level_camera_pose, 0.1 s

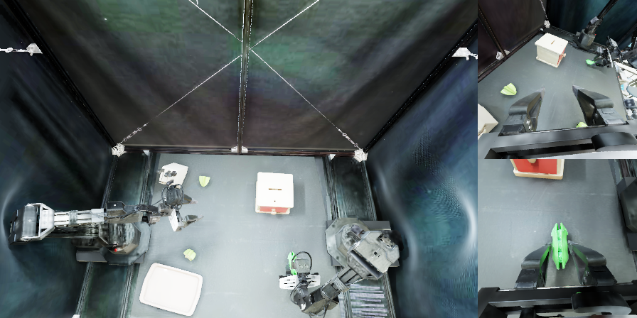R 248 1205 125, -4 70 71, 100 -1 6, 32. L -132 1047 306, 86 46 23, 35 -21 -91, 61. Camera 1232, 2 89 45, 100 -2 0
R562801281496570571600499506032 L467762327586546523535479409061

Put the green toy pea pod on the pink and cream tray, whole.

R562796281496571570600500506025
